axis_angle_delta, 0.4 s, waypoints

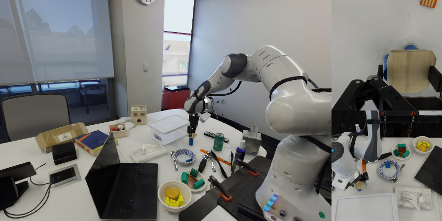R 641 -263 73, 0 -1 -100, -34 94 -1, 68. Camera -69 565 673, 73 -58 -36, -61 -79 3

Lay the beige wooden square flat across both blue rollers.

position: 0.0 0.0 -0.2; rotation: 0.88 0.14 0.45 0.5; gripper: 8.4
